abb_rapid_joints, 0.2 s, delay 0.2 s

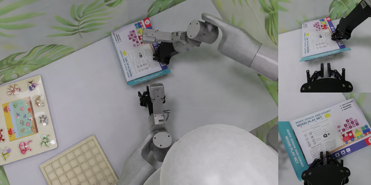R joints 39 47 -57 -86 24 39 41, 472 -155 51, 25 45 -86, 89 -45 2, 8. L joints -5 13 67 -101 -32 20 52, 364 -73 63, 82 -26 -50, -31 -95 -1, 10. Camera 120 92 1124, 23 -11 -97, -44 -90 0
T_ROB_R: MoveAbsJ [39.2,47.2,-56.6,-85.9,23.8,39.2,40.6], vmax, fine, tool0;
T_ROB_R: g_MoveTo 8.2;
T_ROB_L: MoveAbsJ [-4.6,13.4,67.5,-101.4,-32.0,20.0,51.9], vmax, fine, tool0;
T_ROB_L: g_MoveTo 10.0;

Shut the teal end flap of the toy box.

T_ROB_R: MoveAbsJ [39.0,47.0,-57.2,-85.5,23.6,39.4,40.9], vmax, fine, tool0;
T_ROB_R: g_MoveTo 9.8;
T_ROB_L: MoveAbsJ [-10.2,8.4,62.8,-100.8,-37.5,29.1,51.3], vmax, fine, tool0;
T_ROB_L: g_MoveTo 9.5;
